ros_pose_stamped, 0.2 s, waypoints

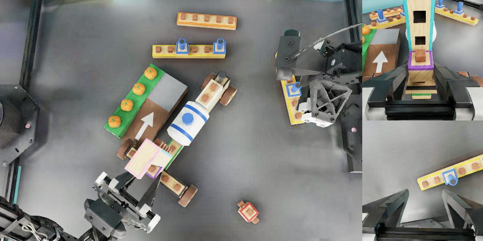R 51 -237 153, 4 20 -98, 98 -22 -1, 48. L -112 74 88, 80 -57 -19, -58 -82 0, 30. Camera -167 -22 774, 25 5 -97, 3 -100 -4
right_pose: {position: {x: 0.0507, y: -0.2375, z: 0.1534}, orientation: {x: -0.778, y: -0.620, z: -0.079, w: 0.066}}
right_gripper: {position: 0.0484}
left_pose: {position: {x: -0.1123, y: 0.0743, z: 0.0882}, orientation: {x: 0.734, y: -0.233, z: 0.608, w: 0.193}}
left_gripper: {position: 0.0304}

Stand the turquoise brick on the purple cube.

right_pose: {position: {x: 0.0508, y: -0.2376, z: 0.1535}, orientation: {x: -0.777, y: -0.621, z: -0.078, w: 0.066}}
right_gripper: {position: 0.0472}
left_pose: {position: {x: -0.1110, y: 0.0749, z: 0.0933}, orientation: {x: 0.732, y: -0.231, z: 0.610, w: 0.198}}
left_gripper: {position: 0.0000}
